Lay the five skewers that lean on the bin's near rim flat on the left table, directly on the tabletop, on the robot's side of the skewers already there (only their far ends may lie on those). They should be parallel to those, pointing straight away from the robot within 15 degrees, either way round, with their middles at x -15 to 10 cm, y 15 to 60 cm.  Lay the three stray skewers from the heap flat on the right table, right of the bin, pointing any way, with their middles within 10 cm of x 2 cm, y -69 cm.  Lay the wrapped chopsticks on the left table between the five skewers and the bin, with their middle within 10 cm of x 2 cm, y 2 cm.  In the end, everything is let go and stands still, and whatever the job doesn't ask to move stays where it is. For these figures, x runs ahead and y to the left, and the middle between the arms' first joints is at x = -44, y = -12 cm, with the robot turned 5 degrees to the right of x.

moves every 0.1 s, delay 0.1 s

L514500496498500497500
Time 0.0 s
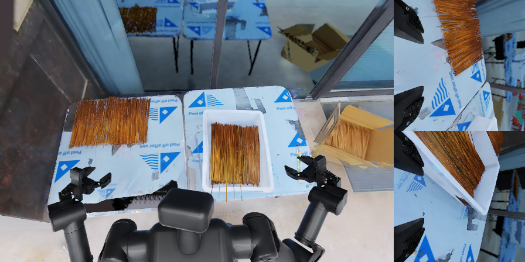C562 R628779348458560568585499553082e602753238 L381778336528560575594498467082e399755217

L529499492496500493500
L547497489494502488460
L557496487492502485460
L560495486491503484460
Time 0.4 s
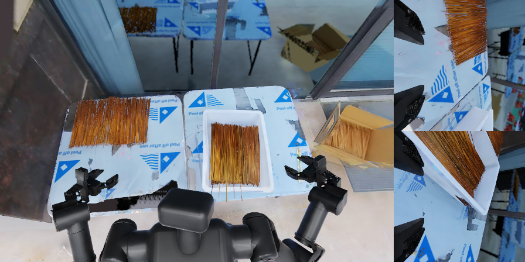C562 R628779348458560568585499553082e602753238 L398779331538562569592479467064e401757219

L558494487491503485460
L544494491493503490474
L532495495495503494485
L530497494494502494493
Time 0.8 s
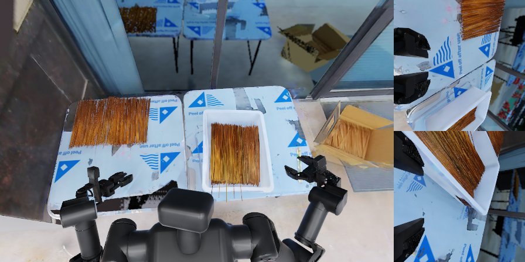C562 R628779348458560568585499553082e602753238 L418777328551561560586461467024e402759224

L531497490493502493500
L540497486489503492500e471479504
L548496484487505492500e473483512
L560495481484506492500e462471513
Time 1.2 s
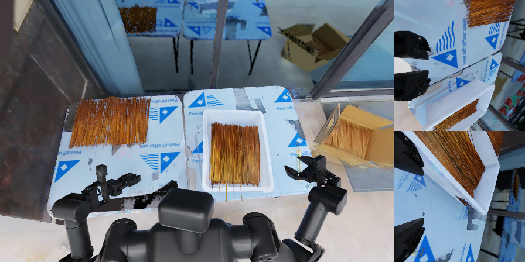C562 R628779348458560568585499553082e602753238 L430777325557563553582452469022e392752225

L570494478481508492500e452456516
L576498473477508495500e447446527
L575504470476508498500e454447543
L568505471479508501500
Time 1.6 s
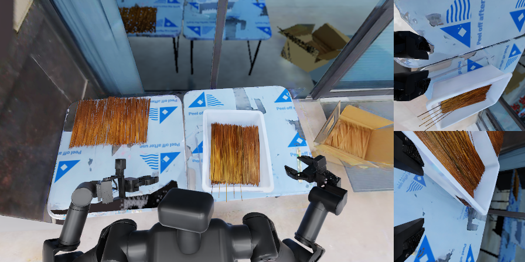C562 R628779348458560568585499553082e602753238 L454774320565568534576440475022e379740233

L559502478483506503500
L535500486490505502500
L540498487490504502500
L554498486486503504500
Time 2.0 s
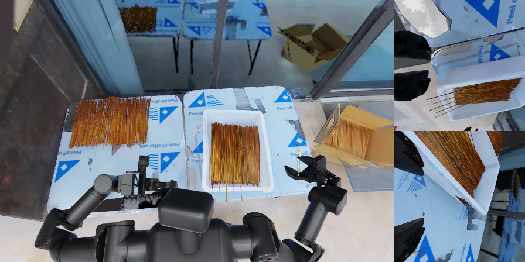C562 R628779348458560568585499553082e602753238 L475776313563577513578438486022e377736255

L571494479485505502500
L570496481486504503500
L565497481487503503500
L559498482489503502500e543511541
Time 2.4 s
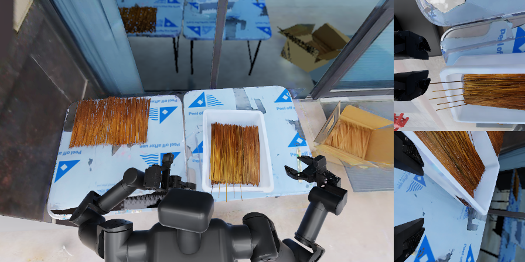C562 R628779348458560568585499553082e602753238 L503775306560580494580440496022e393749272

L545500486493502501500e526499532
L531503491496501501500
L517503495
L505501498e502497505
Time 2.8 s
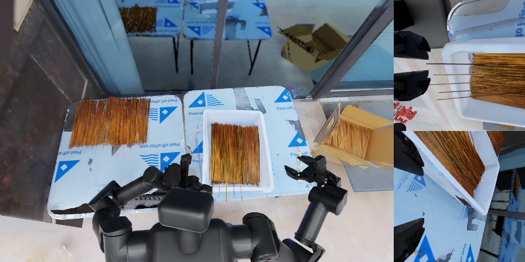C562 R628779348458560568585499553082e602753238 L517775301559579486580440500022e404752282

Le497495504
hold
hold
hold
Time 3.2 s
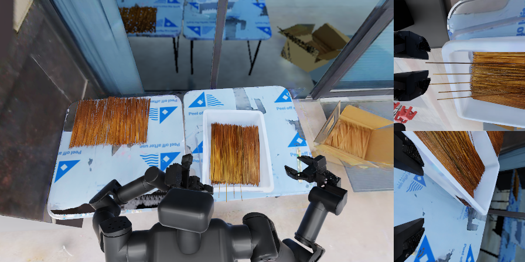C562 R628779348458560568585499553082e602753238 L517775302559580487580440500022e404752283

L505511498
L510522496
L512525495e503500502
L512520495e503498505
L505511499500500501478
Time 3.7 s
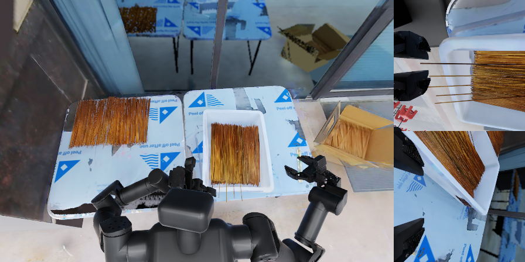C562 R628779348458560568585499553082e602753238 L521783300559579486580440500022e405752283

L501504500500500500478
L500500501500500500486
hold
hold
